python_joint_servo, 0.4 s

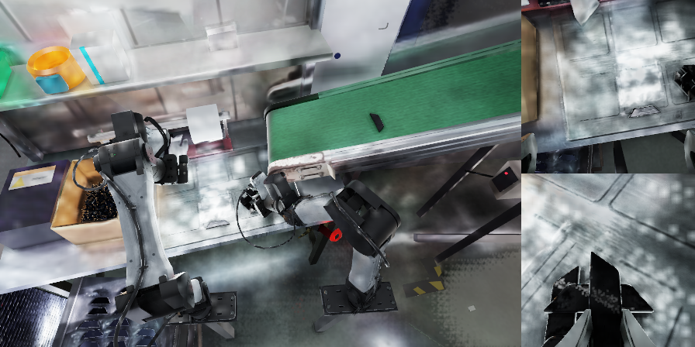R joints 38 104 43 21 -3 -2, 340 50 38, 57 52 -64, 67 -74 -1, 20. L joints 14 76 99 -85 5 11, 270 279 311, 46 2 -89, 3 -100 -1, 98. Camera -150 43 917, 55 -1 -83, -5 -100 -2
right.servo_j([0.664, 1.812, 0.753, 0.361, -0.058, -0.038])
right.gripper.move(0.020)
left.servo_j([0.241, 1.335, 1.724, -1.483, 0.093, 0.188])
left.gripper.move(0.098)

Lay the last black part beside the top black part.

right.servo_j([0.666, 1.806, 0.751, 0.361, -0.056, -0.039])
right.gripper.move(0.035)
